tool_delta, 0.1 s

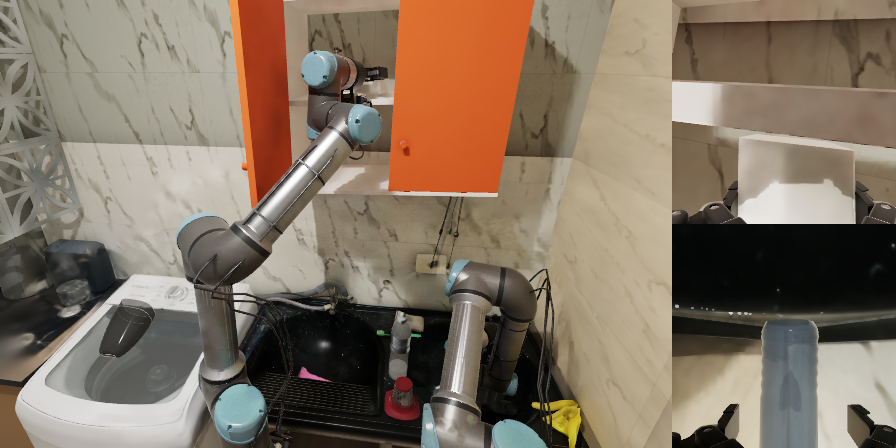R 651 908 1089, 82 11 56, -56 0 83, 88. L 94 40 1119, 43 9 90, -90 14 42, 84. Camera 996, 0 41 91, 100 0 0

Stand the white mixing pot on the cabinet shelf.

L501501504500500500460
